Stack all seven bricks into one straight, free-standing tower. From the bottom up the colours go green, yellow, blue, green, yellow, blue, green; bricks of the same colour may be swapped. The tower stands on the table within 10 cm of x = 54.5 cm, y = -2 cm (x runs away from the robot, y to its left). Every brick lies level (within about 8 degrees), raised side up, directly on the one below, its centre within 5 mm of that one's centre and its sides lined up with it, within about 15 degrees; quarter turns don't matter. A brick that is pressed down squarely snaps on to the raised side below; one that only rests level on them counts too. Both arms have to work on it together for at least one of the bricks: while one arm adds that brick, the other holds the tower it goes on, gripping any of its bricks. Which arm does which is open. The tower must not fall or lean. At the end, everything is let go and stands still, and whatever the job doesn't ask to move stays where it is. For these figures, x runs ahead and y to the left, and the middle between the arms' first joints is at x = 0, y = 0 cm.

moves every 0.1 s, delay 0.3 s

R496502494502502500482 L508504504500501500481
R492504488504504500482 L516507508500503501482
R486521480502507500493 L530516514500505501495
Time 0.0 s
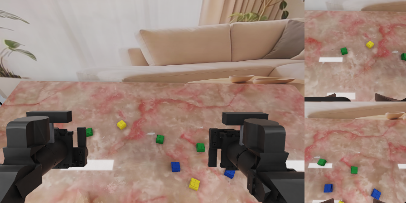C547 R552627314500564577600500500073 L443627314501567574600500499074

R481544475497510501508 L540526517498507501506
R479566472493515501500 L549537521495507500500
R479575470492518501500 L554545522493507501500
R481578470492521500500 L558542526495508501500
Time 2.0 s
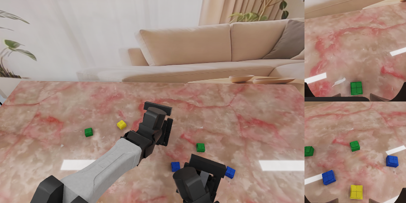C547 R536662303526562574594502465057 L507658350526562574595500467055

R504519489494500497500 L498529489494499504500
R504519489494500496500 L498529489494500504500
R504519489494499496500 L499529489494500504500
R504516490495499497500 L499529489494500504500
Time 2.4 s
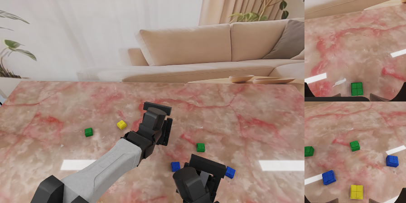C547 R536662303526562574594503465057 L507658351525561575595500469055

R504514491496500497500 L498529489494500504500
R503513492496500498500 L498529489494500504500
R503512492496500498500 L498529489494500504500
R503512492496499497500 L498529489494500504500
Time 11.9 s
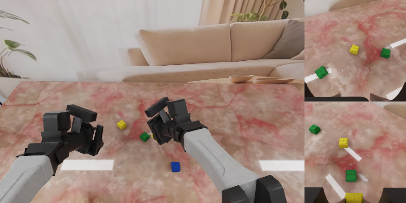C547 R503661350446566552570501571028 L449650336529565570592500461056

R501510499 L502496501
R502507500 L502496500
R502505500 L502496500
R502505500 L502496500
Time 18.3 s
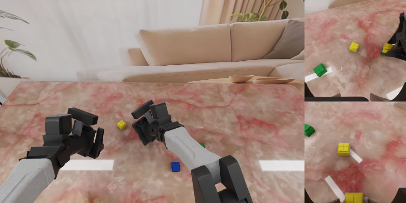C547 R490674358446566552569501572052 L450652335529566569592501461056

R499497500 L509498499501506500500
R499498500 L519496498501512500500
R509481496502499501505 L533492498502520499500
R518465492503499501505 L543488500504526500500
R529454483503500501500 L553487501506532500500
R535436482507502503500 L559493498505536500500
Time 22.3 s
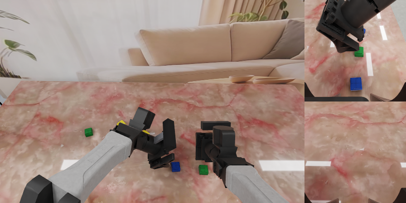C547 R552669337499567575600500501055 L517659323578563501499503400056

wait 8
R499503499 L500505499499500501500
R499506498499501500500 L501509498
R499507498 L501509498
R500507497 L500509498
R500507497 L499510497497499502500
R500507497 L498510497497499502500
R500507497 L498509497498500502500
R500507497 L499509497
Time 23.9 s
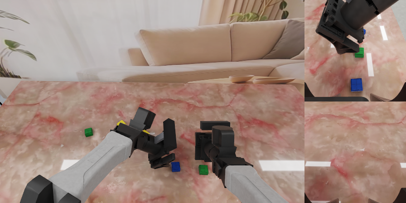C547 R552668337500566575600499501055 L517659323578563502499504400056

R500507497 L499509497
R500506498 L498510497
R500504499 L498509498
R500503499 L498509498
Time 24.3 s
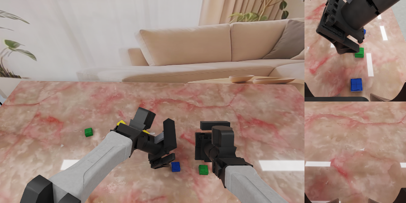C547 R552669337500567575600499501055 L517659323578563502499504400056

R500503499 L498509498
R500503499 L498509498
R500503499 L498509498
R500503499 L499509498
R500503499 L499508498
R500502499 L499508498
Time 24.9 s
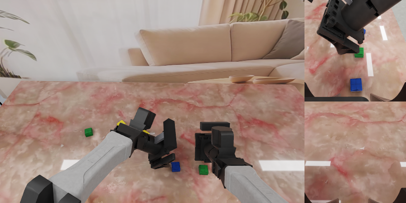C547 R552669337500567574600499500055 L517659323578563501499503400056

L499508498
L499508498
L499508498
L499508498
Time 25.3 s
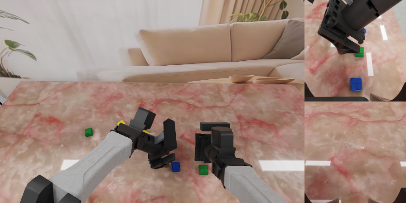C547 R552670337500567574600499500055 L517659323578563502499503400056

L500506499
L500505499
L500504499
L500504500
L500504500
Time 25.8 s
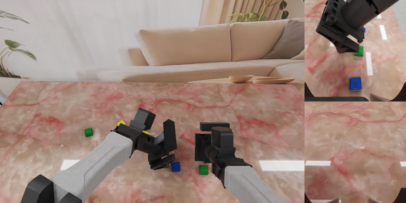C547 R552670337500567574600499500055 L517660323577563501499503400056

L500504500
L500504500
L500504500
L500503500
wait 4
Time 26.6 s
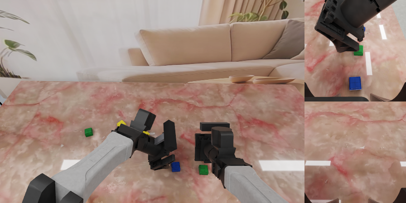C547 R552670337500567574600499500055 L517661323577564501499502400056

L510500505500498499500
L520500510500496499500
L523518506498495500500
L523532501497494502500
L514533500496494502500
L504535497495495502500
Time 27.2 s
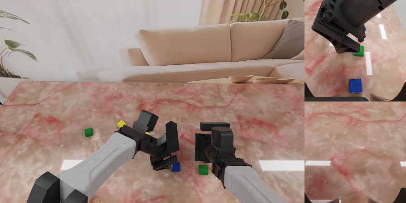C547 R552670337500567574600499500055 L520664323577564501499502400056

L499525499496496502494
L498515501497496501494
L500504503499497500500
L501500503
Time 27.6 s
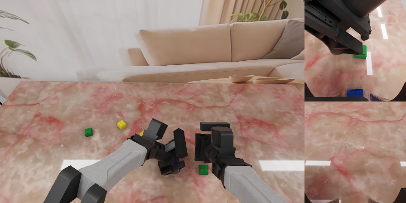C547 R552670337500567574600499500055 L525674323576565502502501400053

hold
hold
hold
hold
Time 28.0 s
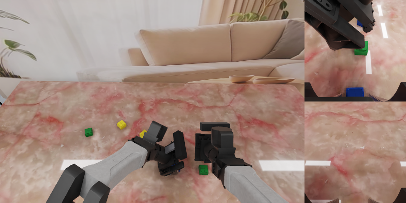C547 R552670337500567574600499500055 L525677323575566502503500400050

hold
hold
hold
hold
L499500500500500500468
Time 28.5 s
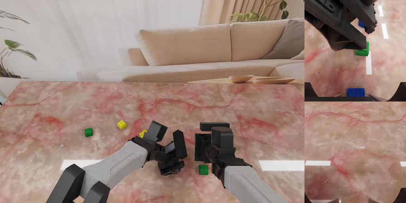C547 R552670337500567574600499500055 L525677323575566503504500400050

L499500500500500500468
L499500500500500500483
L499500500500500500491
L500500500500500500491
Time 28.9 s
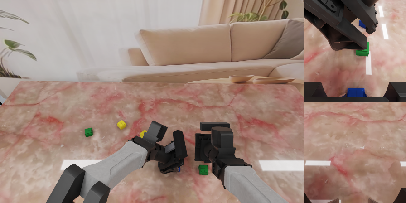C547 R552670337500567574600499500055 L525677323575566503505499400031

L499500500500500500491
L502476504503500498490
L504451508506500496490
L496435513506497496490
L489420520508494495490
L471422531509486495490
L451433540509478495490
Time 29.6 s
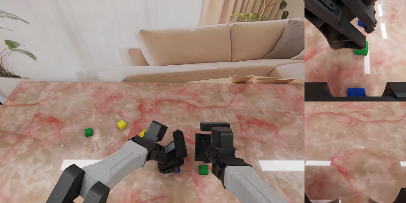C547 R552670337500567574600499500055 L524676322574567501505496400027

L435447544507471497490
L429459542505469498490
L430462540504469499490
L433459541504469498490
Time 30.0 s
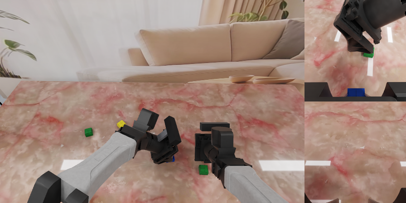C547 R552670337500567574600499500055 L515661329575565513518499402027

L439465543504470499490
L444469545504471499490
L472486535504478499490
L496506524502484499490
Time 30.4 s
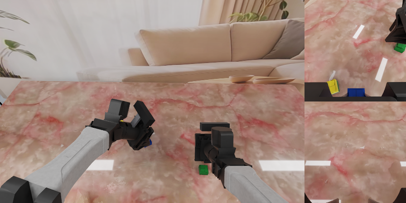C547 R552670337500567574600499500055 L494657342566566536549499413027

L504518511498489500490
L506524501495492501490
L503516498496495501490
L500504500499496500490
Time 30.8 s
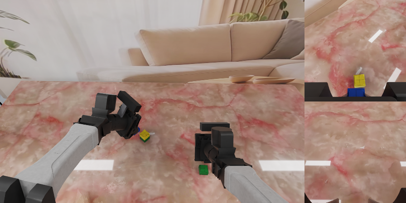C547 R552670337500567574600499500055 L484655353556563553568502426027

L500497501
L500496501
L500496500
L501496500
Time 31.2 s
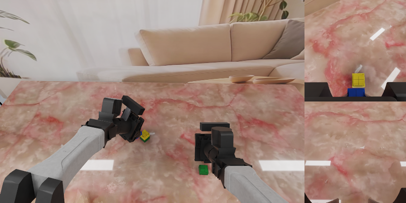C547 R552670337500567574600499500055 L485661353553566553571499430027

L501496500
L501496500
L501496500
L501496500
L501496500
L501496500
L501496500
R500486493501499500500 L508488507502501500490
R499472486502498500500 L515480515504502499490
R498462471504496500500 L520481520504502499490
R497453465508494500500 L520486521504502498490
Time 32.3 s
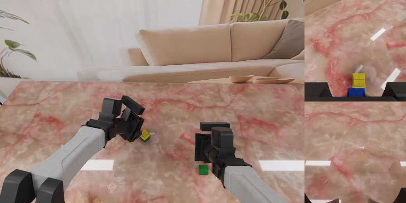C547 R552670336500568574600499500055 L485661353552566554572499431027

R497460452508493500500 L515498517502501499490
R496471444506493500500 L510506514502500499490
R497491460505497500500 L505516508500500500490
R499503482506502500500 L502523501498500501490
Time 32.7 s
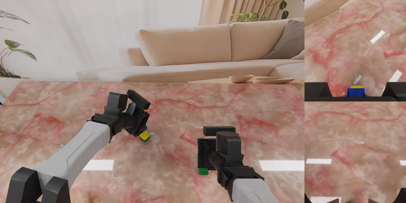C547 R551662325499567574600499502055 L491656357555564555570501429027

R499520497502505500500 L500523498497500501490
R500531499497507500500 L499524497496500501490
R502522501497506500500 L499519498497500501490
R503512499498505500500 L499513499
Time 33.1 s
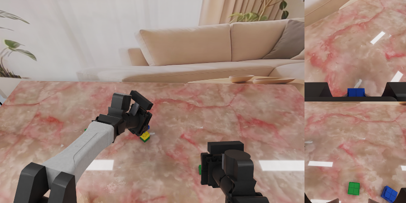C547 R550660314497563577600499504055 L493659359555563555570502428027

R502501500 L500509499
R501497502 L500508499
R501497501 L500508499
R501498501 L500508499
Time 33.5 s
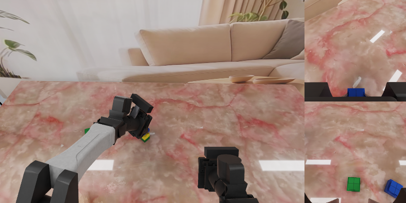C547 R550667313501566575600499500055 L493663359555564554570501428027

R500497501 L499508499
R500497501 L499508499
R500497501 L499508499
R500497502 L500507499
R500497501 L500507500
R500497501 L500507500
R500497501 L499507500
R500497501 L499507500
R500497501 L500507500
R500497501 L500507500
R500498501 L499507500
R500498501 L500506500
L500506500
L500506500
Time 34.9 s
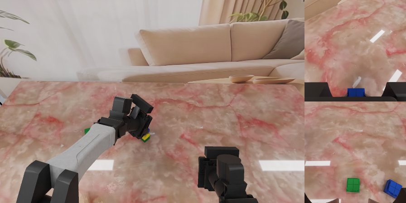C547 R550667313502566575600499498055 L493663358554564554570501428027

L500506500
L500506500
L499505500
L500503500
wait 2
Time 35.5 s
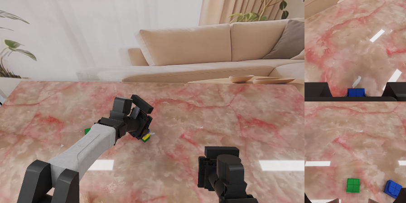C547 R550667313502565576600499498055 L493664358554565554570501428027

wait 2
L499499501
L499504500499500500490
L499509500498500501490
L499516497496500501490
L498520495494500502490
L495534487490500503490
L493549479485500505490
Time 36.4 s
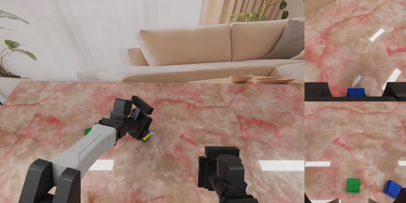C547 R550666313502565576600499498055 L493666358554565553570500428027

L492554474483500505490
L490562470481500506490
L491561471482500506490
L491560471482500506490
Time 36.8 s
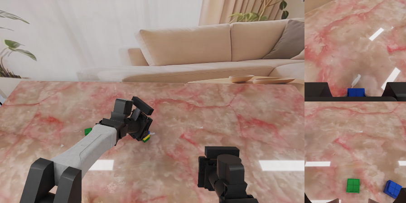C547 R550666313502565576600499498055 L493667358554566552570499428027

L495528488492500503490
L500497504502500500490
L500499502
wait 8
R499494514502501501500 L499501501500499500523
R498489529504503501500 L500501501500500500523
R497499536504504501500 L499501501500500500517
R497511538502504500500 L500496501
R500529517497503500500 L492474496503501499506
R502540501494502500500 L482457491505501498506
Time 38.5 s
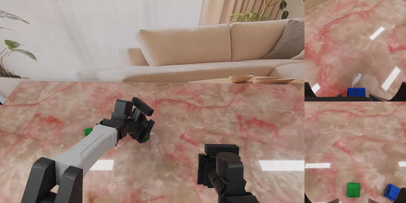C547 R550665317502563578600500497055 L493669358553567552570499429051

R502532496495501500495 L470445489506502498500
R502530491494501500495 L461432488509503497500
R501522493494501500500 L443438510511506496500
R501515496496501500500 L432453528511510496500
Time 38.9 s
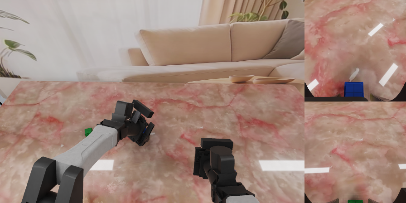C547 R549671324504561579600500495054 L491670355552571548570497429056

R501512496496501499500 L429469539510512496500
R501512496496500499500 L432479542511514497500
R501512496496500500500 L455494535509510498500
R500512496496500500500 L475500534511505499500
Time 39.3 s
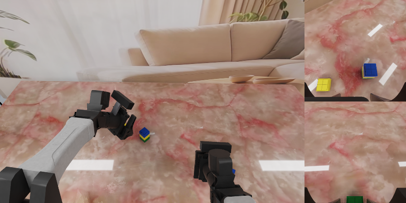C547 R550675323505563578600500494049 L472657357554569548569497428056

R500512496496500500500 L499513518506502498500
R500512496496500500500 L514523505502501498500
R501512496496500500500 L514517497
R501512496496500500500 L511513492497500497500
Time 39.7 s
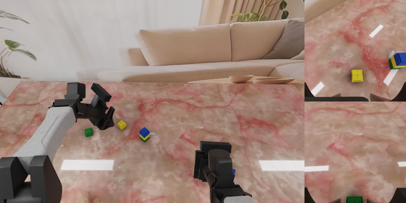C547 R550674323505563578600500494049 L455661368555567549566500425056

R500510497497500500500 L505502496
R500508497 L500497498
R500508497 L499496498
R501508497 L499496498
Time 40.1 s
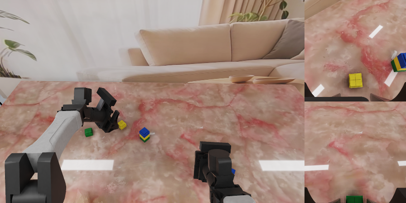C547 R550675323505563577600500494049 L459667369557566549565500424056

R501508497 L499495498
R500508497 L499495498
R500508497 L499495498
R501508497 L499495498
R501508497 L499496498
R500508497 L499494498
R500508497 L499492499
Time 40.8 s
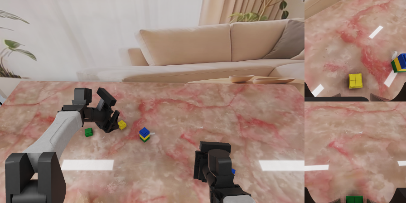C547 R550675323505563577600500494049 L459667369557566549566499425056

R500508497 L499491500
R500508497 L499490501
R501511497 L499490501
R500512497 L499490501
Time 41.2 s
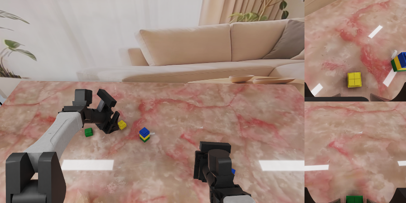C547 R550675323505563577600500494049 L459668368557567548566498425056

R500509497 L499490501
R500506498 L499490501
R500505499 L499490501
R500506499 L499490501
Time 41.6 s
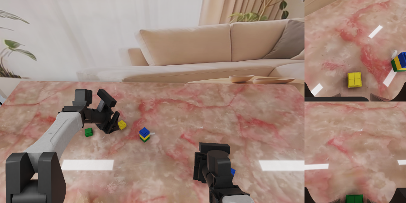C547 R550677323505564576600499494049 L459668368557567549566498425056

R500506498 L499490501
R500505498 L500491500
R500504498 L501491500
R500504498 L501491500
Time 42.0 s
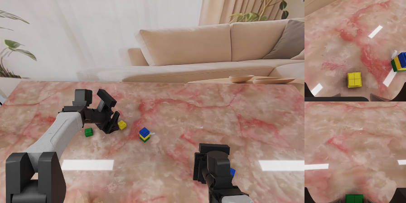C547 R550678323505564576600499494049 L459668368557567549566498425056

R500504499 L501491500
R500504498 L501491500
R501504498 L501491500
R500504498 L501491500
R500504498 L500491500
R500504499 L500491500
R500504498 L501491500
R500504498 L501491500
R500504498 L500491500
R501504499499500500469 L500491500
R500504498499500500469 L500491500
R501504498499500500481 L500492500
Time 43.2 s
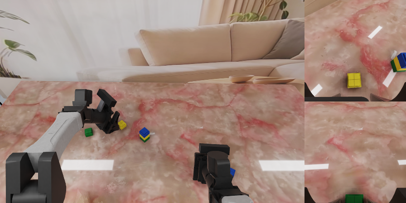C547 R550679323505564577600499494049 L459668368557566548566498425056

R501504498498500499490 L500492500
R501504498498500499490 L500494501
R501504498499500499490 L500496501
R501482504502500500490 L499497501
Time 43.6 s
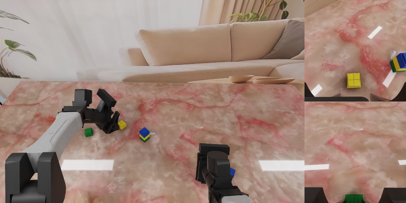C547 R550679323505564577600500494029 L459667368557566549566498425056

R501459509505500500490 L499496501
R494442511505495500490 L500497501
R488426520509491500490 L499497501
R468431533510481500490 L499497501
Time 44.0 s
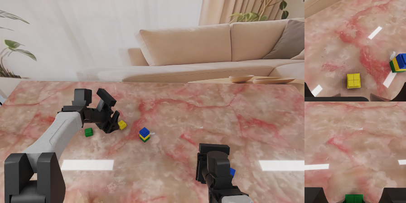C547 R550678322505566575600500494029 L459667368558566549566498425056

R450447538507471500490 L499496501
R438460538504464500490 L499497501
R435469536502462500490 L499497501
R435469535503461500490 L500497501
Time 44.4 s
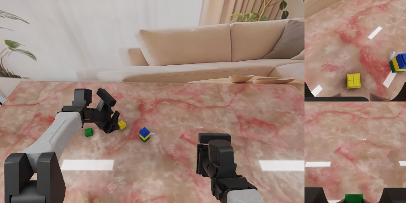C547 R545664325499565576600499502029 L459667368558566549566498425056

R434465536505461501490 L499497501
R433463537507460501490 L499497501
R432465537507460501490 L499497501
R435469535507463502490 L499497501
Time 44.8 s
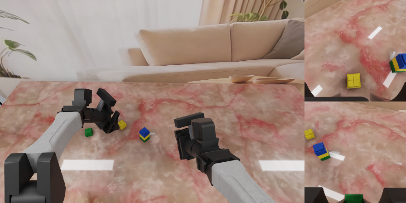C547 R528658334476567570595501532028 L460667368558566549566498425056

R438472533507466502490 L500497501
R453486530507480502490 L500497501
R466497529507493502490 L499497501
R483513516503500501490 L499497501
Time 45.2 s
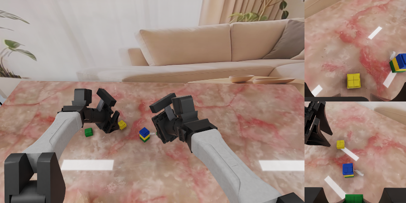C547 R506651347449567554574502567028 L460667368558566549566498425056

R493523507499503499490 L500497501
R500516502498503499490 L500497501
R502513499497503499490 L499497501
R501509500 L499497501
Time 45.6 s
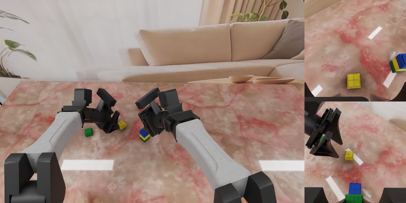C547 R495652353442564551566500575028 L460667368558566549566498425056

R500506500 L499497501
R500506500 L500497501
R500506500 L500497501
R500506500 L500497501
